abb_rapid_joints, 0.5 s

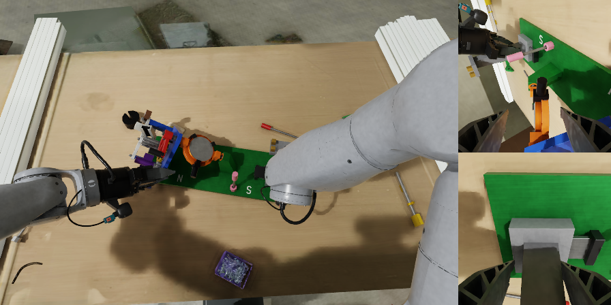R joints -141 85 108 -121 11 19 21, 387 -140 54, 40 -9 -91, 22 98 0, 41. L joints -51 -24 91 -114 42 -17 33, 367 149 150, 32 -84 -43, 12 49 -86, 49. Camera 101 15 757, 46 -2 -89, -5 -100 0
T_ROB_R: MoveAbsJ [-141.3,84.7,108.4,-120.8,10.8,19.2,21.1], vmax, fine, tool0;
T_ROB_R: g_MoveTo 40.7;
T_ROB_L: MoveAbsJ [-50.6,-24.4,90.8,-113.5,42.1,-17.4,33.0], vmax, fine, tool0;
T_ROB_L: g_MoveTo 48.6;

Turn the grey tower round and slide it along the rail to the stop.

T_ROB_R: MoveAbsJ [-140.8,83.9,107.2,-121.7,10.1,19.3,20.4], vmax, fine, tool0;
T_ROB_R: g_MoveTo 40.1;
T_ROB_L: g_MoveTo 49.8;
